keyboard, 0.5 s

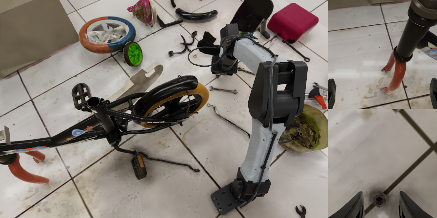R 248 675 491, 5 97 26, 99 -1 -14, 36. L -406 398 -19, -37 54 75, 89 0 45, 98. Camera 702, 0 91 42, 100 0 0

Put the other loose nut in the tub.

R> d1 f8 s3 k1
